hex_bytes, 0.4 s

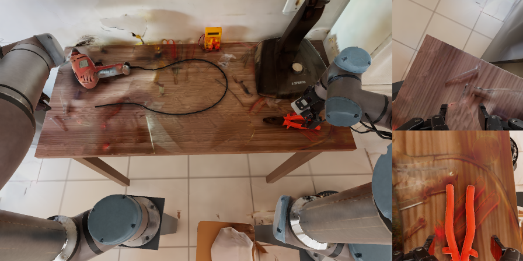R 388 753 388, 0 100 0, -10 0 -99, 78. L -541 666 406, 0 100 -1, -43 1 90, 45. Camera 814, -2 91 40, 100 2 0

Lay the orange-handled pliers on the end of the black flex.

7F77F98078008008001BA8068028008008008007CD
